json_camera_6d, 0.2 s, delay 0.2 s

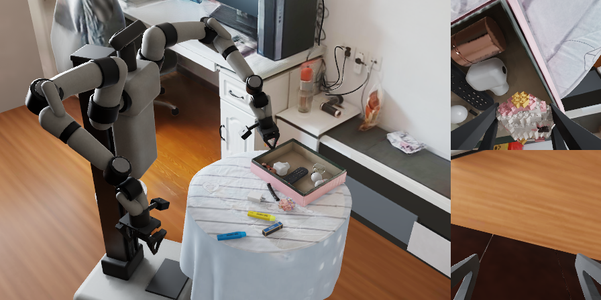R -238 271 1498, -1 82 57, 84 32 -44, 89. L 177 -26 2049, 22 77 60, -27 -54 80, 47. Camera 1249, 0 -83 -56
{"right": {"position": [-0.238, 0.271, 1.498], "rotation": [0.544, -0.471, 0.695, 0.839, 0.317, -0.442], "gripper": 0.089}, "left": {"position": [0.177, -0.026, 2.049], "rotation": [-0.937, 0.337, -0.090, -0.271, -0.539, 0.798], "gripper": 0.047}}

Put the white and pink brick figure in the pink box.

{"right": {"position": [-0.238, 0.271, 1.498], "rotation": [0.544, -0.470, 0.695, 0.839, 0.319, -0.441], "gripper": 0.089}, "left": {"position": [0.236, -0.017, 2.053], "rotation": [-0.843, 0.459, -0.279, -0.501, -0.482, 0.719], "gripper": 0.041}}
